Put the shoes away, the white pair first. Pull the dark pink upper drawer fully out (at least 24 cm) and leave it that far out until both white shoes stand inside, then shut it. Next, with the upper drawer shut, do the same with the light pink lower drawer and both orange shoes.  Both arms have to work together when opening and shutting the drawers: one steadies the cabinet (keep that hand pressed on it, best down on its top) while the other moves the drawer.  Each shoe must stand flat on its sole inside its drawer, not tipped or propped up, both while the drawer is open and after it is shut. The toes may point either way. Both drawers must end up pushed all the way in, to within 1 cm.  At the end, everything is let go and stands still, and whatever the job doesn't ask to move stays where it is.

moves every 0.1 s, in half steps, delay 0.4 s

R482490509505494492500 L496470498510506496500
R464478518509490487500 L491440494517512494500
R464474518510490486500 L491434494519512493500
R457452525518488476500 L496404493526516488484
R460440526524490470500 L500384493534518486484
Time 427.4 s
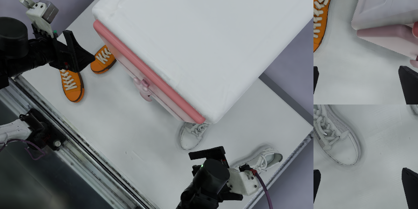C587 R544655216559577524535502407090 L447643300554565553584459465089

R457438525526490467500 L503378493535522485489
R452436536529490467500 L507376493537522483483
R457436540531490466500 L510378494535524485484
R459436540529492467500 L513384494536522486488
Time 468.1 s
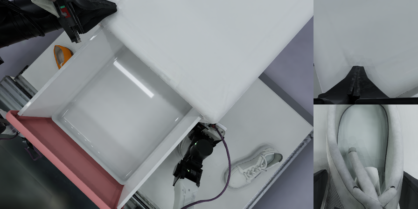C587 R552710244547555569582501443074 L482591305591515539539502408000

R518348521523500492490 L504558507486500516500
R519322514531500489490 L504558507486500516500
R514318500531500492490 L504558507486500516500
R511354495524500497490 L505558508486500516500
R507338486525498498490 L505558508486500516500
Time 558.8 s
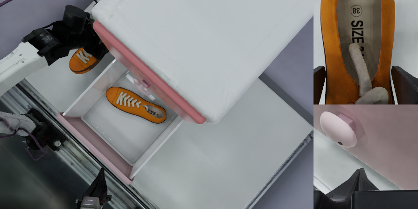C587 R455672209508517598600500492000 L449685324543579544569503428073

L488404463506516491490
L499440484506510491490
L506458494505506492490
L510456501507506488490
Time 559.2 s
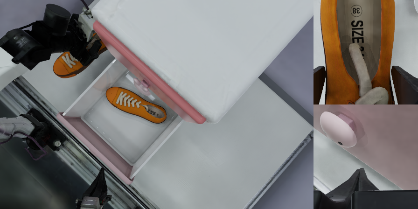C587 R455672209508517598600500492000 L443672314545581537561503421073

L510454505509504487490
L512454507509504487490
L510460505507502488490
L505472504505502492490
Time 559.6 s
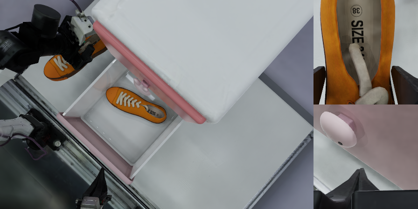C587 R455672209508517598600500492000 L441668310545582535558503419073

L500486500
L498496501
hold
hold
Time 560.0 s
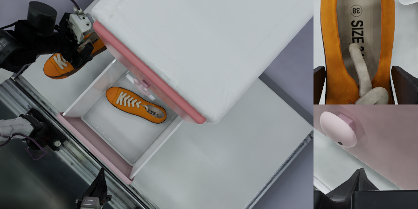C587 R455672209508517598600500492000 L443664311549579536556502417073

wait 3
L490470473501508502490
L481438444503516501490
L476410414506524501490
L475392395507530500490
L492404379504538502490
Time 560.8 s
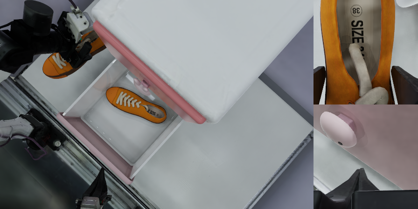C587 R455672209508517598600500492000 L443662311551578536556502417073

L505428371497542507490
L524466382492540510490
L536490396490536514490
L542500414491532513490
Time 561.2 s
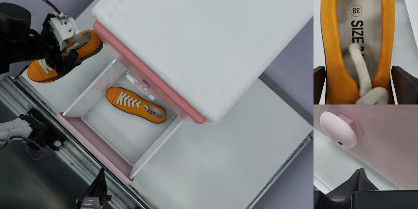C587 R455672209508517598600500492000 L439647301555575536549506413073

L552504426493528512490
L563510438495524510490
L569516444496522512490
L574520448498518511490
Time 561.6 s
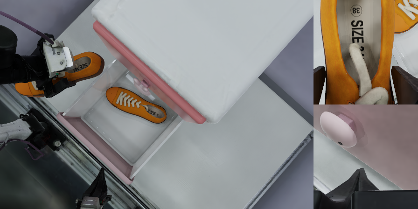C587 R455672209508517598600500492000 L443637283562575524528507404073

L575518450498516508490
L576520451498514508490
L580522454499512506490
L583524456499512503490
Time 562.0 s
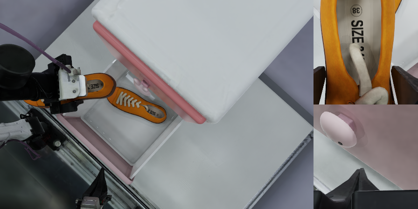C587 R455672209508517598600500492000 L452635271564576511510506401073

L585528458501512502490
L586534457502510499490
L589542457501510497490
L585548458501510497490
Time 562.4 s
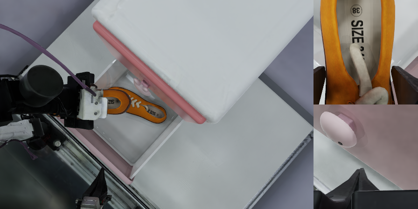C587 R455672209508517598600500492000 L463636262562578503498505400073

L568570461498510501490
L553594464497512507490
L539608465496512509490
L528606463494514506490
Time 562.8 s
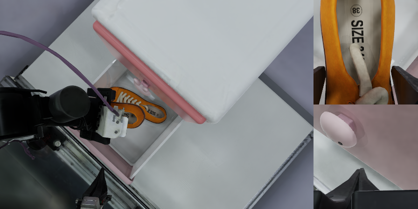C587 R455672209508517598600500492000 L472639253563578496488505401073

L522600460494518502490
L515594460492520498490
L506582458494520494490
L505574456494520490490
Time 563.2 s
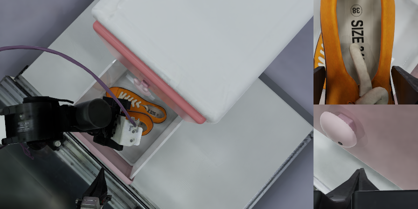C587 R455672209508517598600500492000 L477651249559580492482503402073

L505568456494520490490
L508550464495516492490
L512546474496512490490
L513542480498508489490
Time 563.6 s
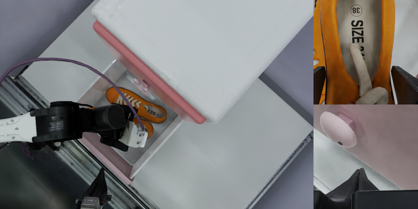C587 R455672209508517598600500492000 L477668244554583485476498403073

L508546483497508492490
L506542484498506494490
L506532484497506492490
L506530484498506494490
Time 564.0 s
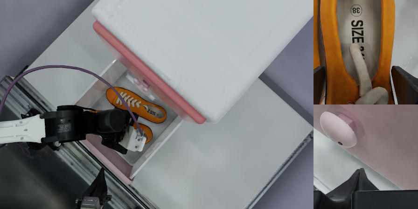C587 R455672209508517598600500492000 L477676241555581480470496405073

L505528485497506495490
L503526486498506497490
L502528485498506497490
L499530487
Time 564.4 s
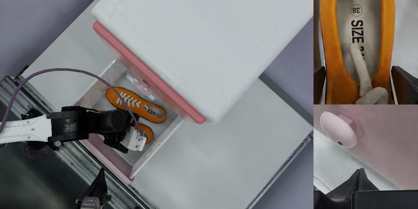C587 R455672209508517598600500492000 L477681240556580479469497405073

L499526487
L499520487
L499516487
L497516488
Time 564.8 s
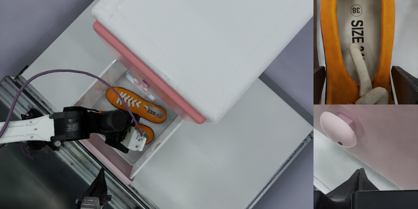C587 R455672209508517598600500492000 L478683240557579478468497405073

L496516486
L494514487
L498508489
L500504496
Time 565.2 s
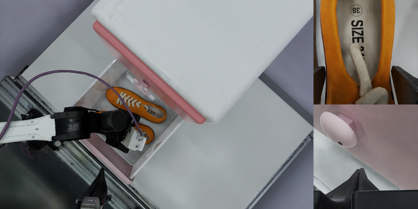C587 R455672209508517598600500492000 L478684240558578478468497405073

hold
hold
hold
hold
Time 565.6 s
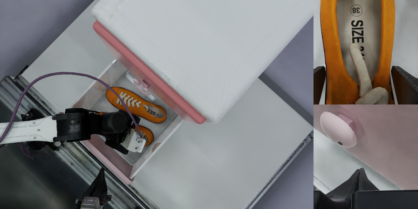C587 R455672209508517598600500492000 L478686238557579476466496406073

L498514501
L498528501
L498526501500500500514
L501516502500500500514
L504504502500498500514
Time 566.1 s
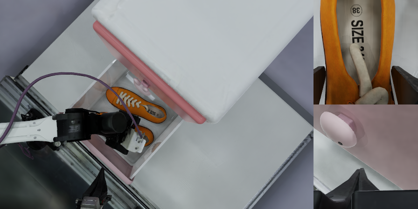C587 R455672209508517598600500492000 L478686238557578476466496406073

L499506503
L495510503
L492510503
L492510503
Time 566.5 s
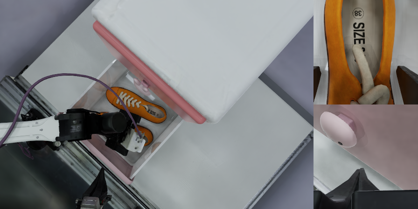C587 R455672209508517598600500492000 L478689238558577476465497406085

L495476503
L496440505500498504500
L501394513499494498500
L504362521499490491500
L494356535498484485500
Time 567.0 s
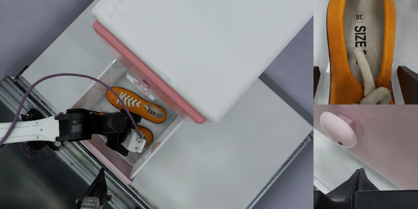C587 R455672209508517598600500492000 L479688238559577476465497406086

L486358545496480483500
L482364557497476481500
L485366562497474481500
L485368562498474478490
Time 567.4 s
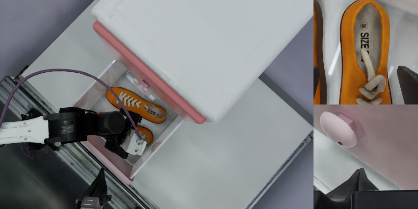C587 R455672209508517598600500492000 L481673239563574476466499406086

L483368563498474475490
L482368564497472473476
L480366565499472472483
L481364567499472469472
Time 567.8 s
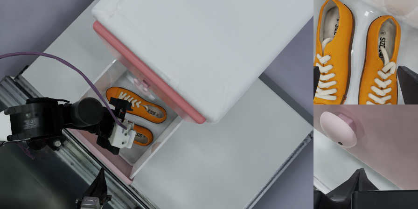C587 R455672209508517598600500492000 L481651247574565484477503403085

L481366567499472469483
L482368568498472468471
L483366570498470468482
L492374576497470466471
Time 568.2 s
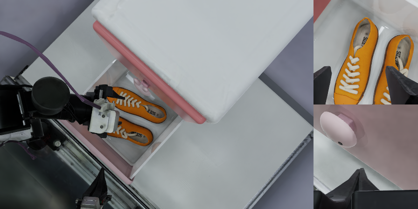C587 R455672209508517598600500492000 L480630258585552495490506401059

L500384581497470469482
L509400596495470470478
L519402607496468467490
L523424606496472472500
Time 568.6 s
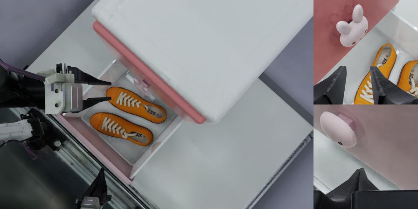C587 R455672209508517598600500492000 L476606268594534508505508400025

L529440600497474473500
L529450598498476475500
L523464573500482481500
L524486575497482488500
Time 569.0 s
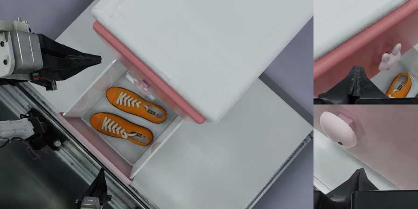C587 R455672209508517598600500492000 L476589281596518522521506402000

L522508576496482493500
L525520584493482497500
L520520573494484499500
L517528553495486503500
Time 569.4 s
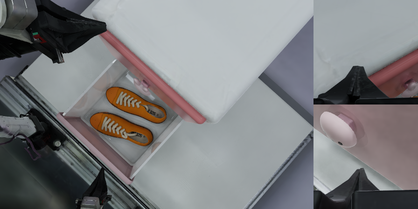C587 R455672209508517598600500492000 L479584293595510530530502405000

L509528532495490508500
L501526523495490508500
L500534522495492510500
L501538523496492512500
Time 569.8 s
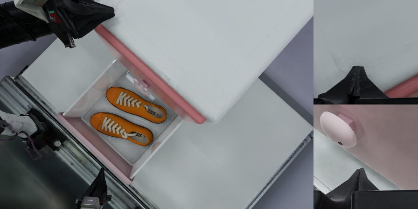C587 R455672209508517598600500492000 L482588302593512535535499406000

L502542522496492512500
L503544524494492513500
L503546524495492515500
L501548523494492516500
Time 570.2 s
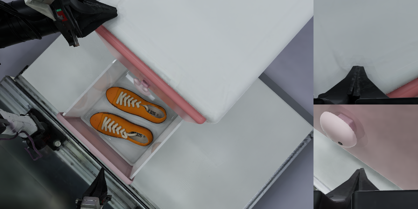C587 R455672209508517598600500492000 L483590302593514535536499407000

L500552522494492516500
L500550522494492516500
L500550522494492516500
L500552522494492516500
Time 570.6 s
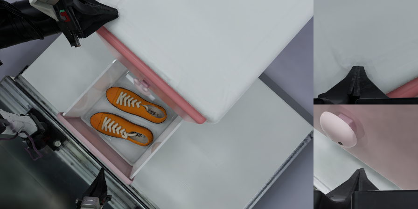C587 R455672209508517598600500492000 L483591302592515535536498407000

L500550522494492516500
L500550522494492516500
L501550521494492516500
L501550521492492517500
L500550519491492515500
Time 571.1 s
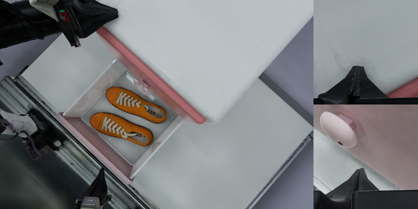C587 R455672209508517598600500492000 L483591302592515535536499407000

L500548519491492515500
L500548519491492515500
R518500521500502500500 L500550519491494515500
R539500542 L500550519491494515500
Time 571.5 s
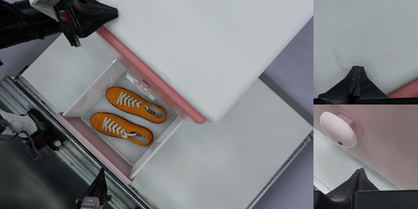C587 R455672209508517598600500492000 L483591303592515535536500407000

R555500560500504500500 L502548518491494515500
R554502565 L500548519491494515500
R537504557501494497500 L502548518493494514500
R539504561501494497500 L502544518493494514500
R544504565501496497500 L502546518493494514500
R548498571 L502548518491494515500
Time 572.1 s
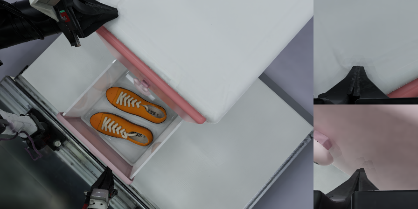C587 R463671216513517598599501486000 L483591303592515535536500407000

R534492557 L502546518493494514500
R532482561506496498500 L502546518493494514500
R531476563507496500500 L502546518493494514500
R542472577509498499500 L502546518493494514500
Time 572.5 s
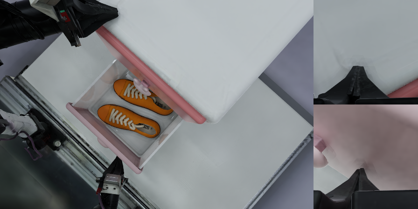C587 R471674225515519597599500485000 L483591303592515535536500407000

R537470564510498501500 L502546518491494515500
R537468564512498500500 L502546518491494515500
R539470565512496500500 L502546518491494513500
R548468579512498500500 L501546516491494513500
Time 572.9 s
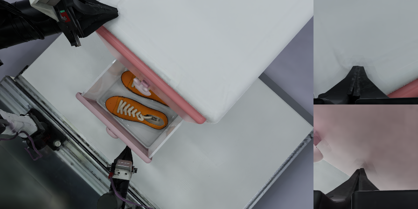C587 R479676232516522596599499484000 L483591303592515535536500407000

R540468567512498500500 L502544515491494513500
R540466567512498500500 L501544513490496514500
R543468567511498498500 L501544513490496514500
R549468576511498498500 L501544513490496514500
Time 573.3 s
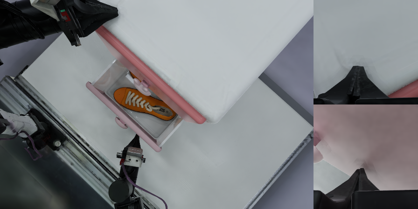C587 R486676241518523596598500482000 L483591303592515536536500407000

R542466566512500497500 L501544513490496514500
R537466557512498497500 L501544513490496514500
R530468550512498497500 L501544513491496513500
R528468548512498497500 L501544513491496513500
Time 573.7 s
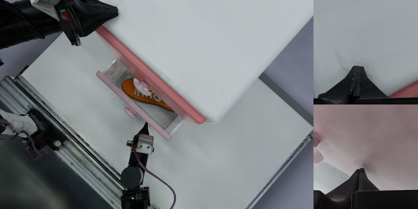C587 R494677250519523595598500480000 L483591303592515536537500407000

R527468547512498497500 L501544513491496513500
R523468540512498497500 L500544512490496514500
R518468536512498497500 L500546512490496514500
R516468532512498497500 L500544512490496514500
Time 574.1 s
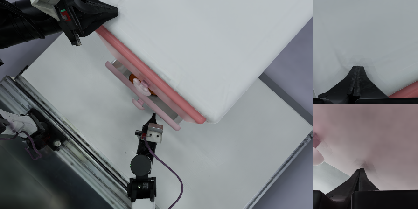C587 R500677257521523595598501479000 L483591303592515536537500407000

R515468531512498497500 L500544512490496514500
R517468530512498497500 L500544512490496514500
R517468530511500498500 L500544512490496514500
R514466526512500497500 L500544512490496514500
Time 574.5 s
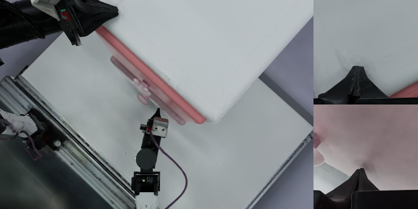C587 R503677261521523595598501478000 L483591303592515536537500407000

R511468521512500497500 L500544512490496514500
R508470516510498496500 L500544512490496514500
R508470516510498496500 L500544512490496514500
R508470516510498496500 L500544512490496514500
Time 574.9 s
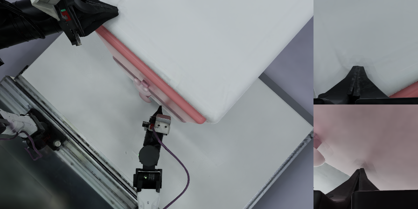C587 R505677263521523595598501478000 L483591303592515536537500407000

R508468516510500496500 L500544512490496514500
R507472515510500496500 L500544512490496514500
R508474512511502498500 L500544512490496514500
R508474512511502498500 L500544512490496514500
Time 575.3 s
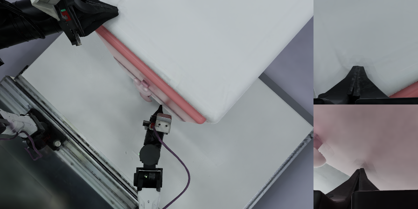C587 R505676263521522595598501478000 L483591303592515536537500407000

R493474485511500498514 L500518512495496503514
R479474459511500498510 L500492512498496494514
R466474436511498498509 L500468512501496487513
R461472413508500497524 L496448498503502479523
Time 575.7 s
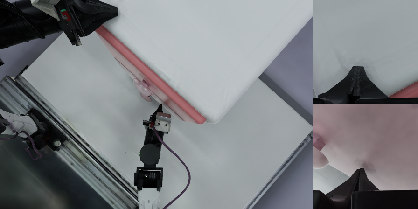C587 R505676264520522595598501480000 L483591303592515536537500407000

R454476406504498500525 L487422494508502471522
R454488418500498500518 L484410489512504466516
R464500418496500500529 L465406475512506466529
R470514424491502501528 L448404467514508467528
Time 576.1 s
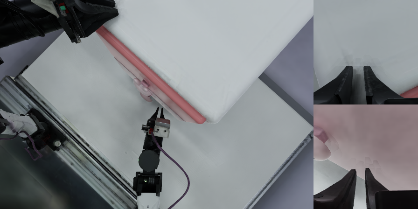C587 R504673259520519596598501479014 L482591305591515539540501408017

R473528425487502501519 L436400456516508469519
R479534442486500500500 L452400450517512470500
R484538449484500501527 L460400449517514470527
R484542453484500501528 L465406453517514470527
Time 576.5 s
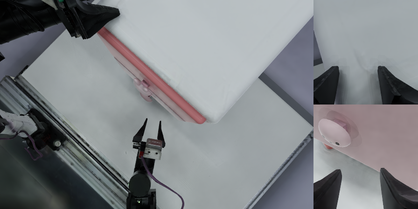C587 R498665249519512598598502481053 L480591309589513543544498410053

R481544452484500501520 L464414454516514473519
R481540455487500501500 L465410453518514472500
R484538460487500501500 L466400451518514469500
R487540461485500502500 L469400451519514471500
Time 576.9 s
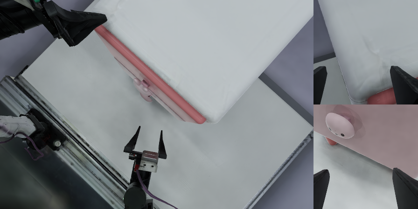C587 R496663243519511597598501480079 L473590308589512544545498411080

R487540461485500502500 L470402453519512471500
R484540460485500502500 L471404455519512471500
R485544465485500502500 L476408456518512472500
R487546473485500502500 L480406458519512471500
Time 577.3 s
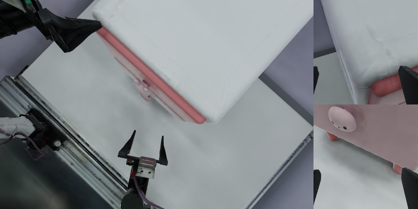C587 R495662239520511597598501480089 L469591307589513544545496411089

R492550477485500502500 L487406458519514471500
R492548479485500502500 L489408460520514473500
R492548479487498501500 L490406462520512473500
R490546480488498503500 L490406462520512473500
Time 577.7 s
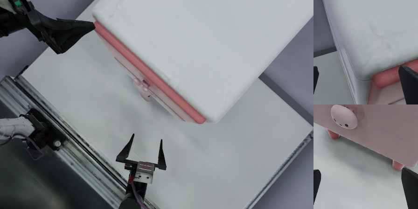C587 R494661236520511597598500480089 L467590306589513544545496411089

R491538482489498502500 L489408464520510473500
R494520490492500503500 L492418472520508475500
R498504497 L498436485516504480500
L503460498511502488500
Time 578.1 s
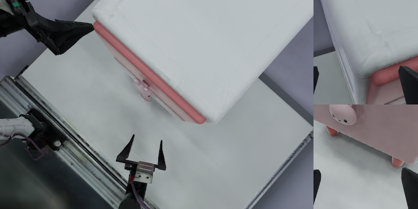C587 R494663235520513597598500480089 L466590305590512542543496410089

L507482507506500494500
R499494503 L506498510
R499494503 L509510511
R499494503 L509514511
